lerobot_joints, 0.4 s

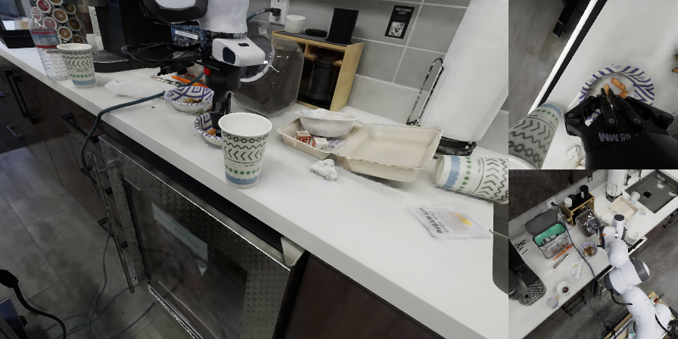R joints 12 41 -45 -99 36 126 4, 585 -304 16, -1 0 -100, 80 60 -1, 13. Camera 200 -692 299, 67 49 -56, 64 -77 9
{"j1.pos": 11.5, "j2.pos": 41.5, "j3.pos": -45.4, "j4.pos": -99.5, "j5.pos": 35.5, "j6.pos": 126.2, "j7.pos": 4.0, "grip.pos": 15}

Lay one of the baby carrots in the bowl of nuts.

{"j1.pos": 10.9, "j2.pos": 40.6, "j3.pos": -44.9, "j4.pos": -99.2, "j5.pos": 35.0, "j6.pos": 125.8, "j7.pos": 4.0, "grip.pos": 0}
